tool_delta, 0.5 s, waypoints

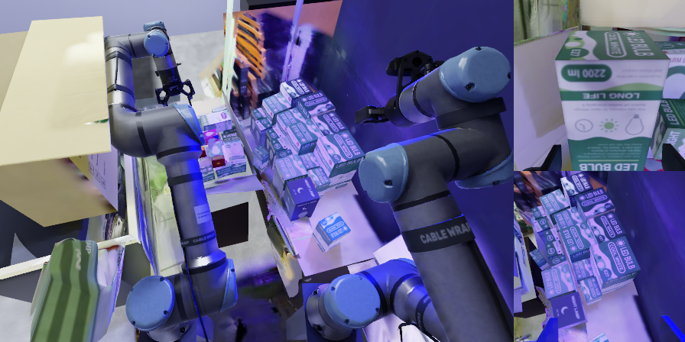R 314 508 481, 1 86 51, 100 -2 1, 88. L -295 845 853, 18 91 -38, 91 0 42, 88. Camera 1135, 2 84 55, 100 -3 0

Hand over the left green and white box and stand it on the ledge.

L520499543500501501500
